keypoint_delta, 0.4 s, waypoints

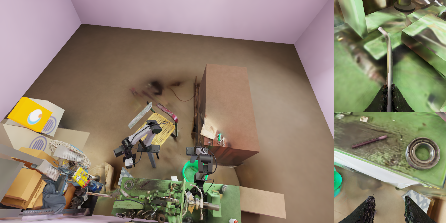R -285 1322 286, 18 77 -61, -96 0 -28, 31. L 132 1457 39, -71 38 -60, -65 -1 76, 7. Camera 1470, 0 85 52, 100 0 0

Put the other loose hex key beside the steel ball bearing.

R500500500496500499504500501 L509497527499498500490499510
